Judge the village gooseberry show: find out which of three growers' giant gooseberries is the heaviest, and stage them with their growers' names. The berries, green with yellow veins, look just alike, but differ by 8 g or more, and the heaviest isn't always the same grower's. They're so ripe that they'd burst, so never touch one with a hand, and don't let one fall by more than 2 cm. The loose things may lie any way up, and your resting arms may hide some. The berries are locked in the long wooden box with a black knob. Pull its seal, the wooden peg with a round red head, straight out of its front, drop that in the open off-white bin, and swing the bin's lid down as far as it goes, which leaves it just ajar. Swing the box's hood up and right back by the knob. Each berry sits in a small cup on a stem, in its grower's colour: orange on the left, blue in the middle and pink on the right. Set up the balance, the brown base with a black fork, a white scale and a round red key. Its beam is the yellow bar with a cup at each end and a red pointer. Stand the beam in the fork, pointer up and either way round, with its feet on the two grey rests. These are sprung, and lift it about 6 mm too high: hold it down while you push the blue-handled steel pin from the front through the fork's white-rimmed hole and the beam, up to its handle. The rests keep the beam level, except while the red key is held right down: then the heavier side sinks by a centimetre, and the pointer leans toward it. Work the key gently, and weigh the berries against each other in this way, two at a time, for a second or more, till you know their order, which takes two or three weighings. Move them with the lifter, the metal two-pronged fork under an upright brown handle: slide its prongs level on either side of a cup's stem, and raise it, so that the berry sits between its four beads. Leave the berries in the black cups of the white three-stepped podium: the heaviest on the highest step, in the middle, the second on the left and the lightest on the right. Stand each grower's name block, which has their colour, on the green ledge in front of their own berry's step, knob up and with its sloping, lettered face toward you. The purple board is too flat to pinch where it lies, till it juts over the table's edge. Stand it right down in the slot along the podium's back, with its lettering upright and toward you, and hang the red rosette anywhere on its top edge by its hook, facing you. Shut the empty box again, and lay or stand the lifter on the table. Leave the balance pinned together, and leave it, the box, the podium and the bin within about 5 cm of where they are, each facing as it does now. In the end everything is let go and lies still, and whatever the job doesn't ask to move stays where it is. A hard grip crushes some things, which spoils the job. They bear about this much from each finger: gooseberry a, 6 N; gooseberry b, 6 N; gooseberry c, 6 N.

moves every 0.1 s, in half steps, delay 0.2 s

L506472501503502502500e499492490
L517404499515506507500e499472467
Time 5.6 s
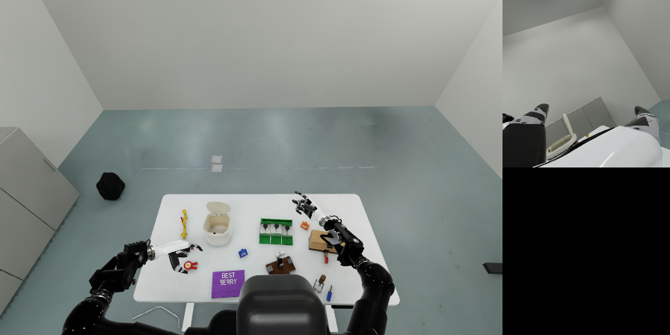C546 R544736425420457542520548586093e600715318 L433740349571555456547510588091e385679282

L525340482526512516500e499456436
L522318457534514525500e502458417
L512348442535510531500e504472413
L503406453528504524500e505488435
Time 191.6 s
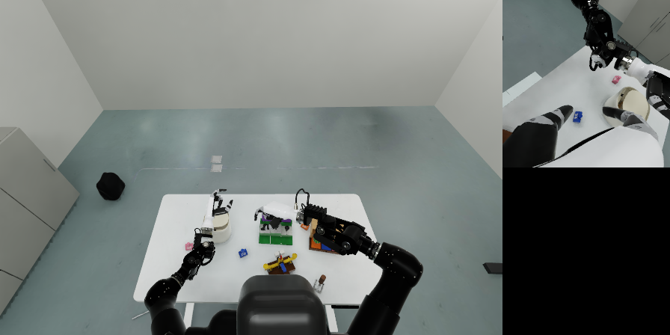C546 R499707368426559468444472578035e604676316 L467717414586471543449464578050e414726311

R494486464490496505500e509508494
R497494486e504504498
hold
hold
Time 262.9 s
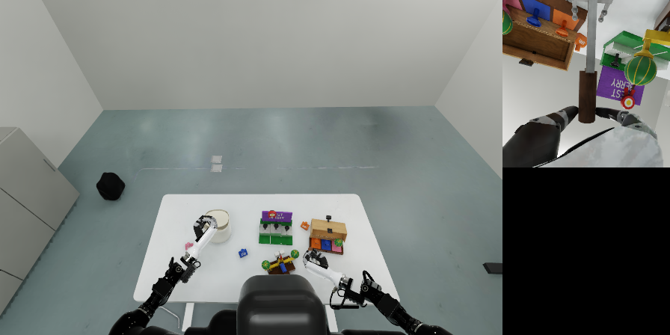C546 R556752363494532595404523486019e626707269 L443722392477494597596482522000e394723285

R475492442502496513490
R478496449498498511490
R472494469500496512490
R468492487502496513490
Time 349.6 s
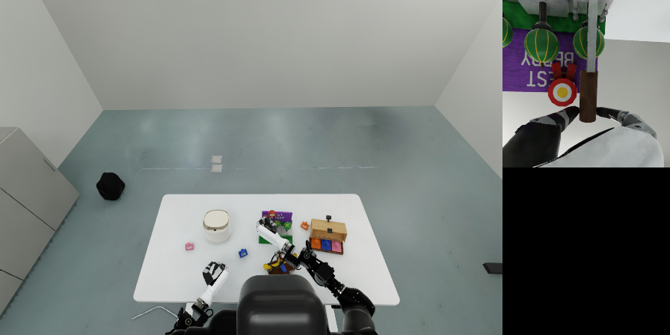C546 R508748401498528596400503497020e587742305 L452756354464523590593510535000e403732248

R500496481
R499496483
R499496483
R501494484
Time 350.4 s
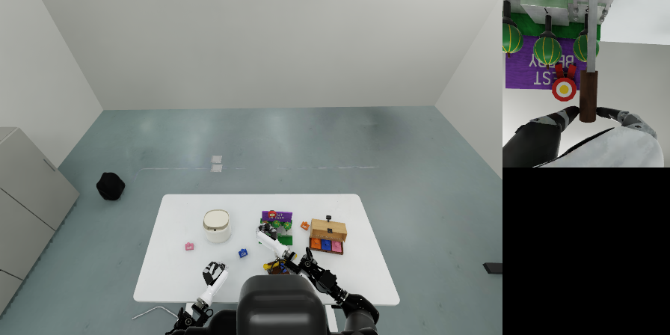C546 R508748395498528596400503497020e589743301 L452756354464523590593510535000e403732248

R500494496
R501494498
R501494498
R500494500
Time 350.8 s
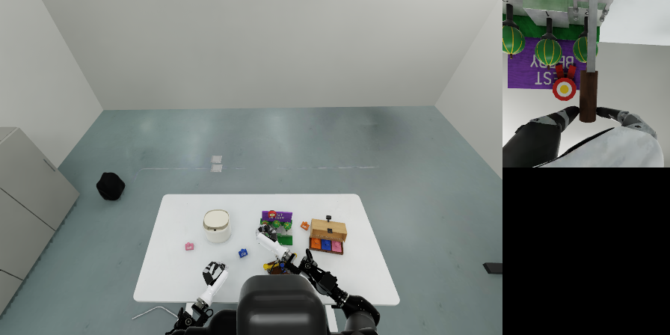C546 R507748393498528596400503497020e590744300 L452756354464523590593510535000e403732248

R500494500
R500496500
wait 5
R496500488501496503490
R490500475501494506490
R479504454498486508490
R470502437496482510490
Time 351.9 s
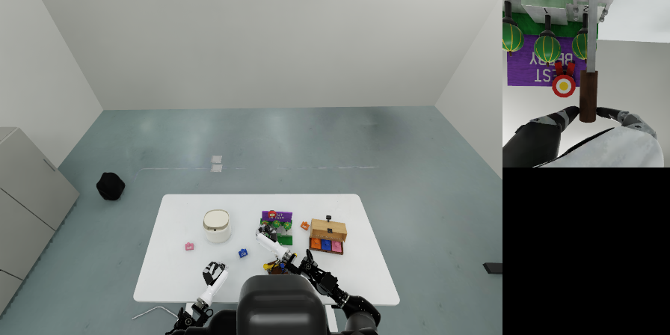C546 R507747391496527596400501495020e591744299 L452756354464523590593510535000e403732248

R477502446498484508490
R478500444496484510490
R478498440496482510490
R474498432496480510490
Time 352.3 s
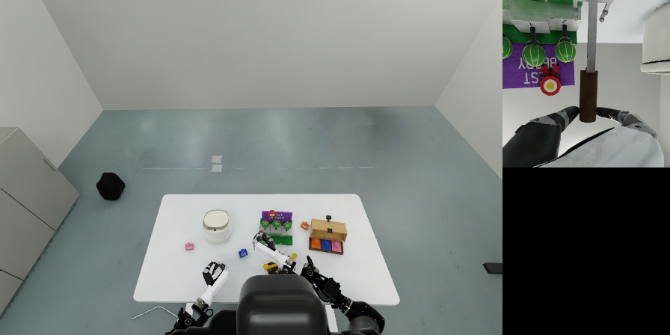C546 R501746380483527595402495483020e593745294 L452756354464523590593510535000e403732248

R485500456499488506490
R486500454499488506490
R483498440499482506490
R479498431499480506490
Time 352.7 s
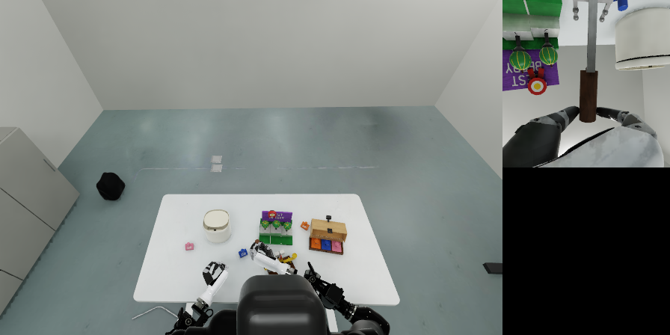C546 R497745369471527592404489473020e596745291 L452756354464523590593510535000e403732248

R488500458498488503490
R491512457501486498490
R489518449503482495490
R491520450501484494490
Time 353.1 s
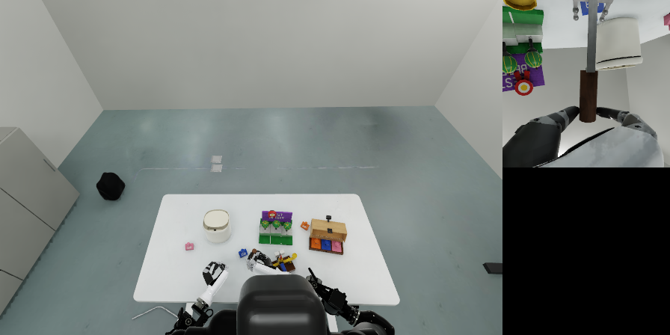C546 R494745357459526588409487461020e599744288 L452756354464523590593510535000e403732248

R496510469502490497490
R501516479503492495490
R503522483504492490490
R506526487502494489490
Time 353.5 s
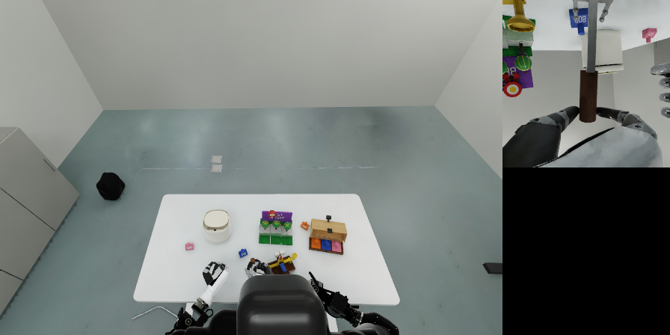C546 R493748350453525585412491454020e601743287 L452756354464523590593510535000e403732248

R506522490502496492490
R504518490502496492490
R503516495501496494490
R505514496501496494490
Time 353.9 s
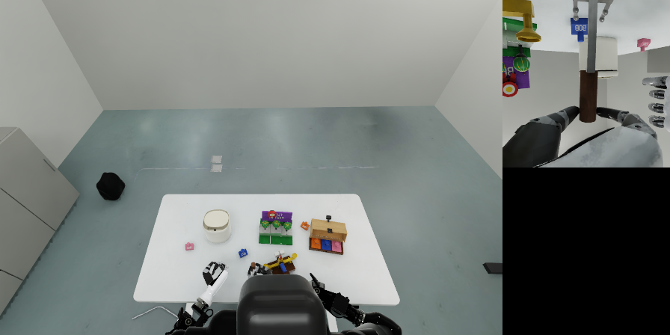C546 R493752347451526583414498450020e603741287 L452756354464523590593510535000e403732248

R507518500501498494490
R507520500501498494490
R506516501
R503510502
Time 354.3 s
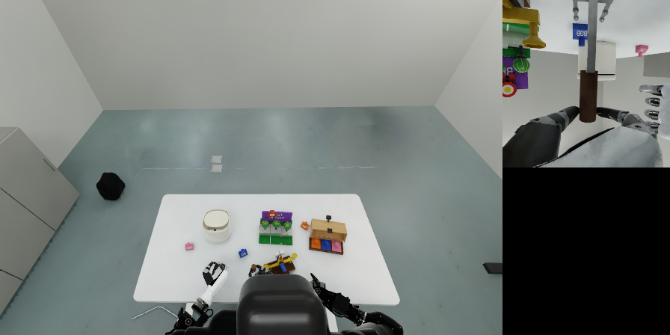C546 R494754346450526583415502448020e604740287 L452756354464523590593510535000e403732248

R502508501
R502506501e503494507
R502506501e503494507
R502506504
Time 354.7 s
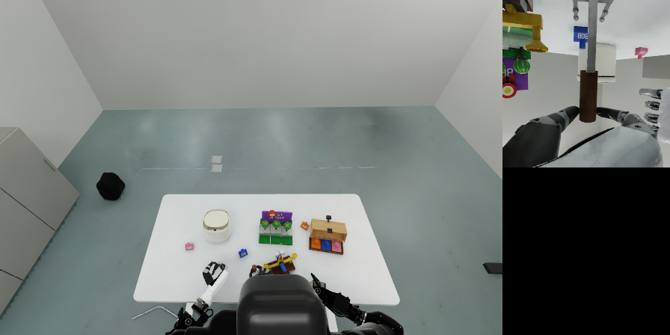C546 R494755346450526582415502447020e604740287 L452756354464523590593510535000e403732248

R502504501
hold
hold
hold
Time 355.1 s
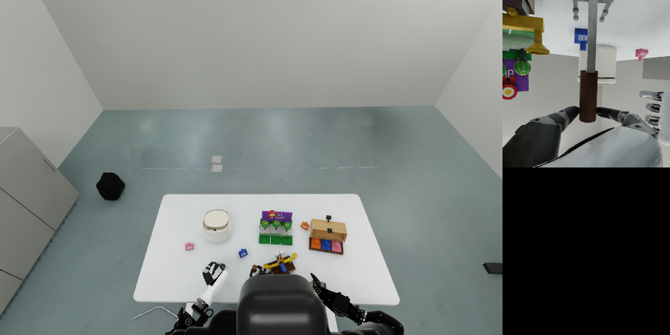C546 R495755347450527582415503448020e604740288 L452756354464523590593510535000e403732248

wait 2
R500506500
R500514500
R500512500
R498510499
R498512499
R498516499
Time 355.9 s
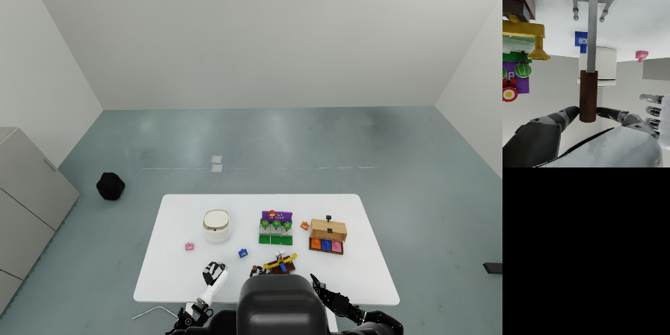C546 R495757347450527583415503448020e604740288 L452756354464523590593510535000e403732248

R498514499
R498510499
R498508499
R498506499500500500517
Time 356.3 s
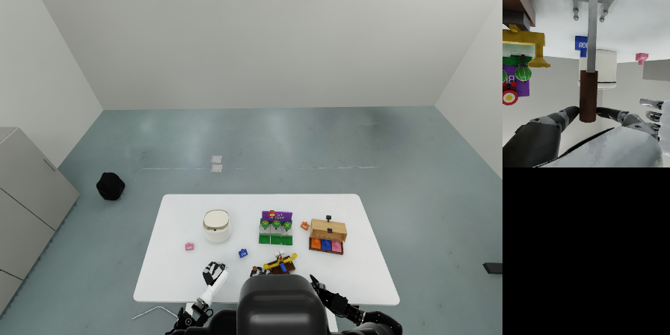C546 R495760347450527583415503448020e604740287 L452756354464523590593510535000e403732248

R498504499500500500517
R498502499500500500512
hold
hold
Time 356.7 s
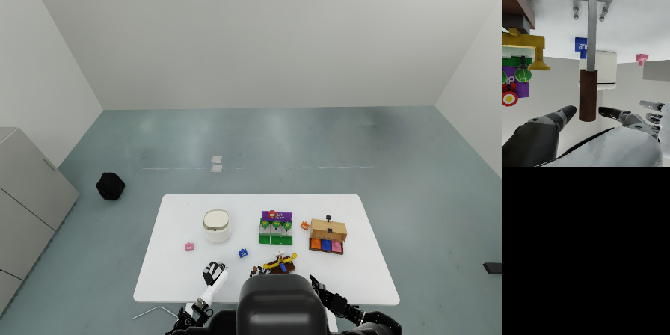C546 R495760347450526583415503448028e603741287 L452756354464523590593510535000e403732248

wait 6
R505498491
R509496485
R515488476504496498500
R522482471509494494500
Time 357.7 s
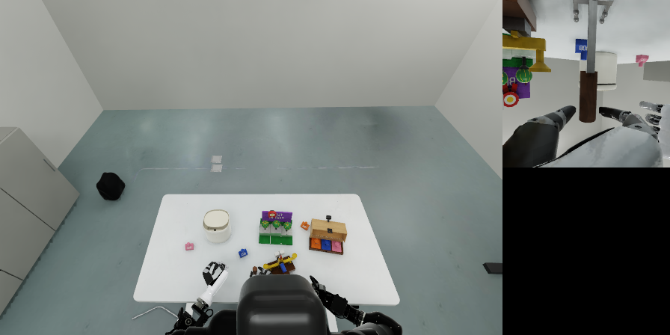C546 R495761346451527583415503448028e604740287 L452756354464523590593510535000e403732248

R526480476515490488500
R528478485519486484500
R528476496524484480500
R528476501527482479500
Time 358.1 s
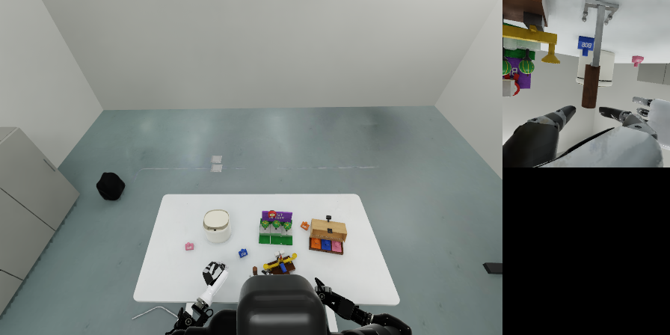C546 R500758341447524582419515443028e610734286 L452756354464523590593510535000e403732248

R527476502527482479500e530442532
R527474502527482479500e528438534
R527474502528480477505
R525476501527480479505
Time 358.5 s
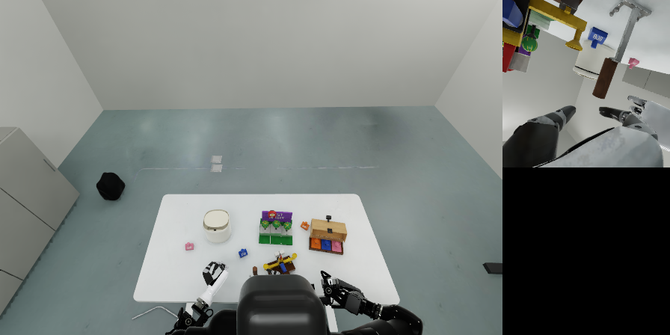C546 R506754341440517578430538439028e615725290 L452756354464523590593510535000e403732248

R525476501527480479500
R525476501527480479500e515438521
R524476503527480479500e514434523
R526478504527480479500
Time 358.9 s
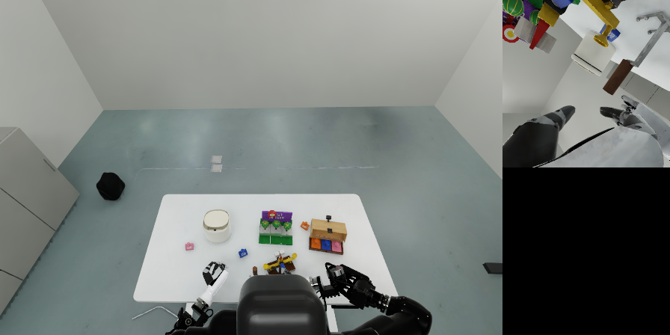C546 R511751341432513572447559439030e619715294 L452756354464523590593510535000e403732248

R524478503527480479500
R524480503527480479500
R524480503526480481505e505442510
R524480503526480481505e503438511
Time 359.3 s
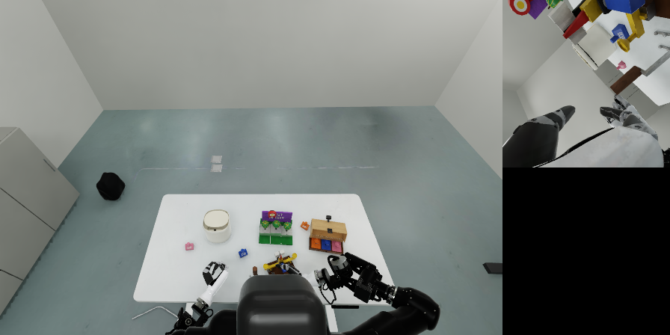C546 R517748342424512564466577446030e621705297 L452756354464523590593510535000e403732248

R527480510529480480500
R525480508527480479500
R525484508524482480500
R525484508526482481500e498452503
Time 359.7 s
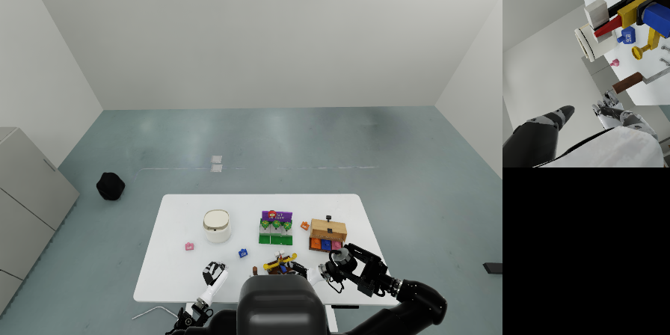C546 R522745343416512553486590458032e621695298 L452756354464523590593510535000e403732248

R525486508526480481500e492430505
R526482511527480479500
R525480513527480479505
R524480515529480480505
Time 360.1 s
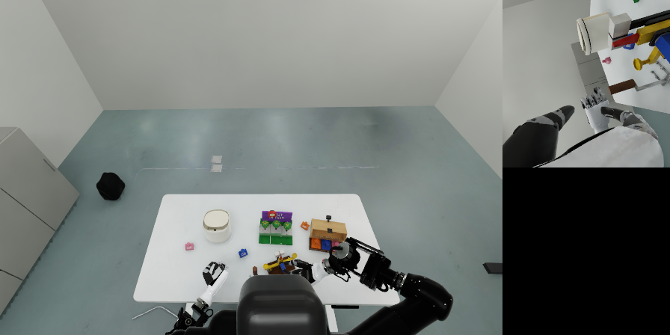C546 R526744343412515544502596472032e620686299 L452756354464523590593510535000e403732248

R521480515529478480500
R522482511527478479500
R522484511527478479500
R518486509526478481500
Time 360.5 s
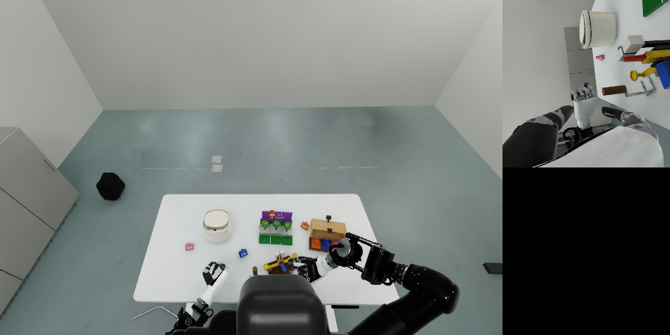C546 R532741346408522533521598494034e614668299 L452756354464523590593510535000e403732248

R520490510527478479500
R519490507524478480500
R516492505521476480505e477462491
R517492506524476480505e476464490
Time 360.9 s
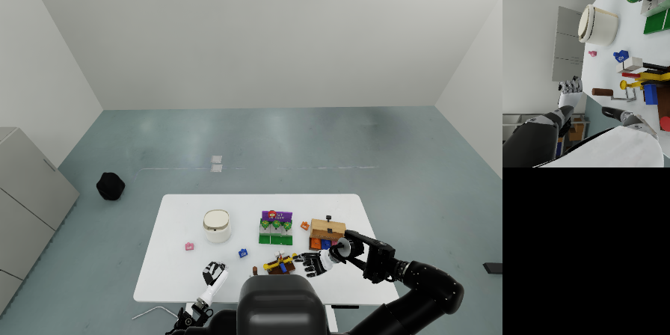C546 R538739349408530524535592517034e610660297 L452756354464523590593510535000e403732248

R520492510524478480500
R517494506521478480500
R513496506520478482500
R510498504517482484500e472468492
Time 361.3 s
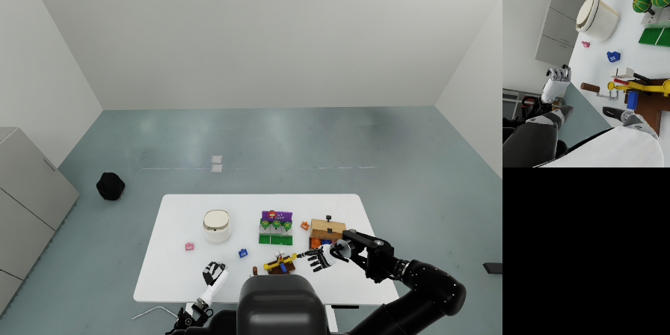C546 R542738352410541515543581539035e606654295 L452756354464523590593510535000e403732248

R509498501515486488500e467464492
R511498502513486487500
R508500502512486488500
R508500502512486488500
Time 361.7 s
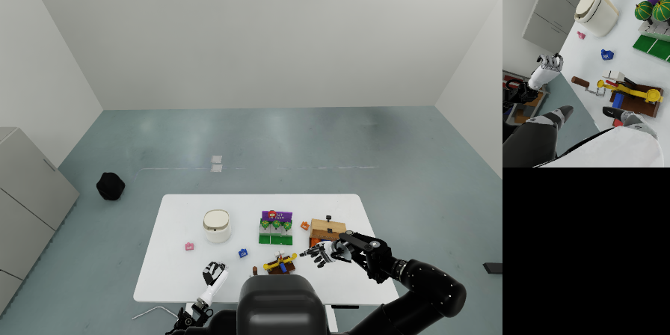C546 R545738354413549510546571553035e602649294 L452756354464523590593510535000e403732248

R507500500508488491500e477480495
R501500498505494496500e479482496
hold
R499502494
